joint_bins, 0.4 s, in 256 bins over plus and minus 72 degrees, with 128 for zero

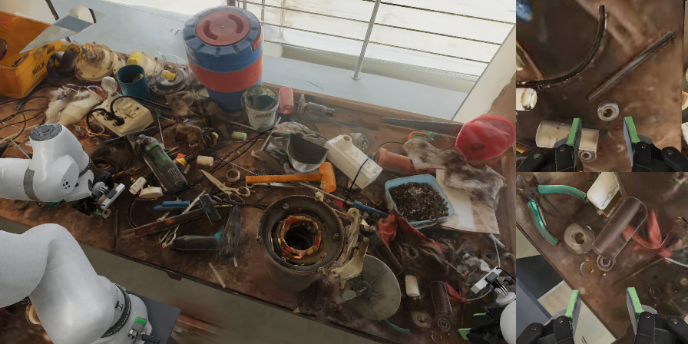R joints 4 -42 -63 -172 -34 135 -69, 228 -500 102, 8 25 -96, 78 -62 -10, 57. L joints -32 -15 78 -164 36 156 113, 280 553 52, 1 -1 -100, -99 16 -1, 53. Camera -84 -62 975, 55 17 -81, 29 -96 0

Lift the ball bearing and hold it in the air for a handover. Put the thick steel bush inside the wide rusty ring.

128 128 128 128 128 128 128 160 129 128 127 128 128 128 128 145
